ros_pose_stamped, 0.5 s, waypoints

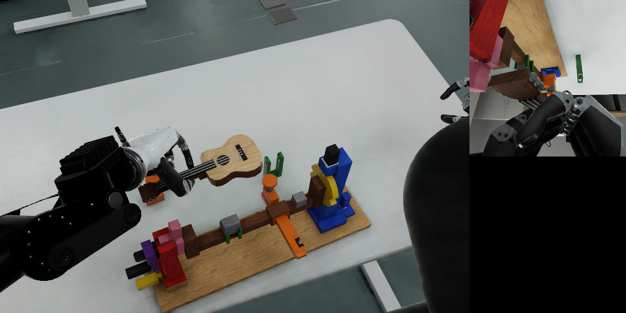R 441 -319 205, 44 90 -8, 89 -41 21, 32, tips -46 122 179, -51 176 197, -52 124 145, -72 130 134, -91 136 124. L 423 124 199, -14 -73 -67, 99 -15 -4, 17, tips 52 115 185, 55 170 196, 55 125 144, 76 130 135, 96 133 126. Camera -14 172 858, 56 -15 -82, -26 -97 0
right_pose: {position: {x: 0.4412, y: -0.3192, z: 0.2048}, orientation: {x: -0.578, y: -0.452, z: -0.610, w: 0.298}}
right_gripper: {position: 0.0320}
right_thumb: {thumb_x: -0.0463, thumb_y: 0.1218, thumb_z: 0.1790}
right_index: {index_x: -0.0511, index_y: 0.1760, index_z: 0.1966}
right_middle: {middle_x: -0.0524, middle_y: 0.1245, middle_z: 0.1449}
right_ring: {ring_x: -0.0716, ring_y: 0.1301, ring_z: 0.1338}
right_little: {little_x: -0.0909, little_y: 0.1361, little_z: 0.1237}
left_pose: {position: {x: 0.4230, y: 0.1244, z: 0.1986}, orientation: {x: 0.687, y: 0.601, z: -0.321, w: 0.253}}
left_gripper: {position: 0.0174}
left_thumb: {thumb_x: 0.0519, thumb_y: 0.1153, thumb_z: 0.1851}
left_index: {index_x: 0.0550, index_y: 0.1704, index_z: 0.1958}
left_middle: {middle_x: 0.0551, middle_y: 0.1250, middle_z: 0.1440}
left_ring: {ring_x: 0.0759, ring_y: 0.1297, ring_z: 0.1353}
left_little: {little_x: 0.0962, little_y: 0.1333, little_z: 0.1264}

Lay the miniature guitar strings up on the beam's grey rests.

right_pose: {position: {x: 0.4410, y: -0.3192, z: 0.2047}, orientation: {x: -0.578, y: -0.452, z: -0.610, w: 0.298}}
right_gripper: {position: 0.0357}
right_thumb: {thumb_x: -0.0462, thumb_y: 0.1222, thumb_z: 0.1788}
right_index: {index_x: -0.0512, index_y: 0.1751, index_z: 0.1966}
left_pose: {position: {x: 0.3868, y: 0.0773, z: 0.2037}, orientation: {x: 0.707, y: 0.586, z: -0.312, w: 0.244}}
left_gripper: {position: 0.0000}
left_thumb: {thumb_x: 0.0519, thumb_y: 0.1152, thumb_z: 0.1851}
